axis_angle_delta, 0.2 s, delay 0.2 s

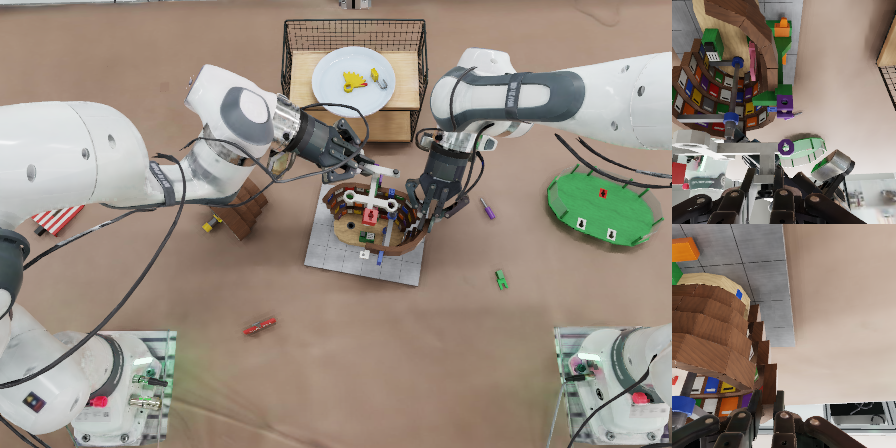R 271 -135 138, -69 21 -70, -28 -96 -1, 12. L 360 -10 237, -14 -78 -61, 98 -18 0, 14. Camera -41 28 1065, 32 2 -95, -1 -100 -3

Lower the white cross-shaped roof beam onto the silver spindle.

right position: 0.0 0.0 0.0; gripper: 0.0
left position: -0.1 0.2 -1.2; rotation: -0.94 0.27 0.22 10.5; gripper: 0.0
